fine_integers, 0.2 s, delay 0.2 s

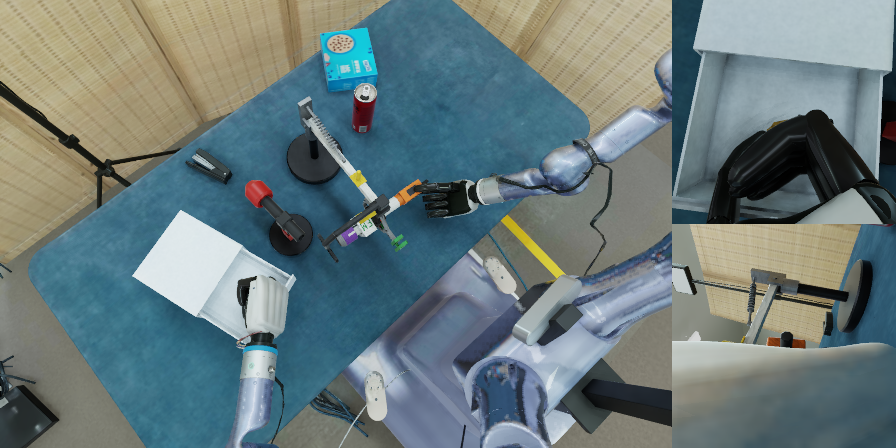R 378 -94 109, 88 45 17, 22 -6 -97, 30, tips -23 94 113, -43 116 139, -31 76 72, -48 78 65, -63 79 55. L 421 339 137, 40 21 -89, 45 -89 0, 33, tips 10 93 116, 31 119 140, 29 79 84, 44 75 72, 59 76 62. Camera 242 261 920, 22 -19 -96, -65 -76 0
37751,-9434,10894,-13255,6713,-10290,2988,-2333,9385,11275,-4253,11647,13860,-3051,7627,7221,-4758,7808,6519,-6273,7935,5477,42086,33904,13725,-28710,-6840,-6860,3273,1025,9327,11597,3075,11909,13981,2855,7924,8382,4370,7461,7235,5893,7636,6190

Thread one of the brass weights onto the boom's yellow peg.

37753,-9425,10903,-13257,6722,-10288,36,-2368,9351,11337,-4253,11648,13860,-3050,7628,7218,-4758,7808,6519,-6270,7936,5471,42250,32981,18326,-28780,-6767,-6924,0,1026,9325,11600,3072,11851,13966,2847,7924,8366,4370,7461,7234,5893,7635,6189
